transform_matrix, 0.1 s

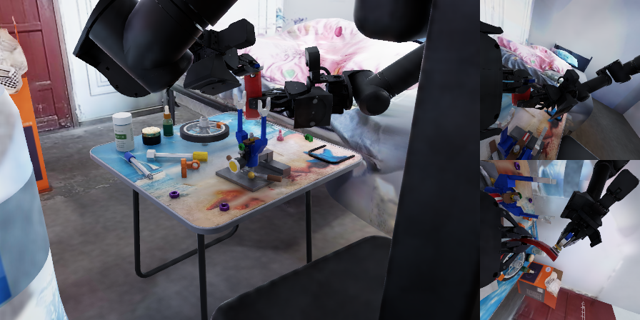R 410 -62 162, 61 79 -6, 78 -58 22, 7. L 398 -42 252, 4 -94 -35, -45 29 -84, 8. Camera -349 657 461, 69 -61 -40, -66 -75 0
right matrix: -0.141 0.783 0.605 0.410 0.185 -0.580 0.794 -0.062 0.973 0.224 -0.063 0.162; gripper: 0.007
left matrix: -0.893 -0.447 0.041 0.398 -0.190 0.293 -0.937 -0.042 0.407 -0.845 -0.347 0.252; gripper: 0.008

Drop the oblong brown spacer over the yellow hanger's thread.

right matrix: -0.141 0.784 0.605 0.410 0.185 -0.579 0.794 -0.061 0.972 0.224 -0.063 0.162; gripper: 0.000
left matrix: -0.893 -0.447 0.041 0.400 -0.191 0.293 -0.937 -0.042 0.407 -0.845 -0.347 0.251; gripper: 0.000
